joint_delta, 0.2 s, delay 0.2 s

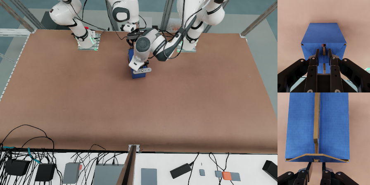R joints 55 8 22 -134 -28 144 88, 152 -12 146, 25 5 -97, 18 -98 0, 24. L joints -36 25 -13 -99 -9 115 -56, 372 27 186, -25 -5 -97, 18 -98 1, 24. Camera 839 28 932, -32 0 -95, -2 100 1

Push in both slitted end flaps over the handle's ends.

R502484506495513490496499 L503502502511500489503500
